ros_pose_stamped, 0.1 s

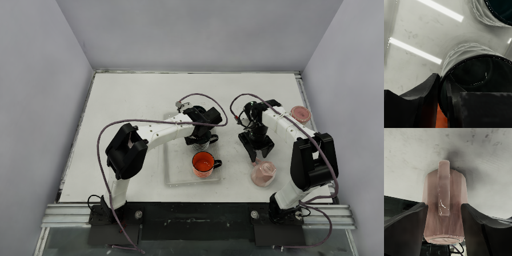R 213 -250 92, -10 -4 -99, 40 -92 0, 42. L 295 23 88, 48 24 -85, 43 -90 -1, 7. Camera -175 8 962, 51 1 -86, 0 -100 -1
right_pose: {position: {x: 0.2134, y: -0.2504, z: 0.0924}, orientation: {x: 0.978, y: 0.204, z: -0.054, w: 0.012}}
right_gripper: {position: 0.0416}
left_pose: {position: {x: 0.2952, y: 0.0234, z: 0.0884}, orientation: {x: -0.938, y: -0.208, z: -0.270, w: 0.067}}
left_gripper: {position: 0.0071}

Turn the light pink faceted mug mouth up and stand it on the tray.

right_pose: {position: {x: 0.2018, y: -0.2548, z: 0.0722}, orientation: {x: 0.978, y: 0.199, z: -0.055, w: 0.012}}
right_gripper: {position: 0.0415}
left_pose: {position: {x: 0.2950, y: 0.0252, z: 0.0772}, orientation: {x: -0.934, y: -0.212, z: -0.278, w: 0.071}}
left_gripper: {position: 0.0000}
